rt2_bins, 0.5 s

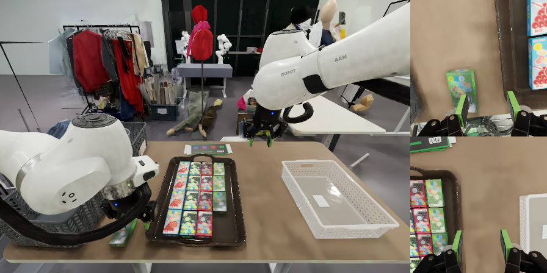R 524 -189 189, 17 -1 -98, -4 -100 0, 58. L 305 199 52, 9 0 -100, -7 -100 -1, 57. Camera -17 0 532, 86 0 -51, 1 -100 0

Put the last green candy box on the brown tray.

0 128 128 128 128 128 128 81 121 147 140 128 128 128 81
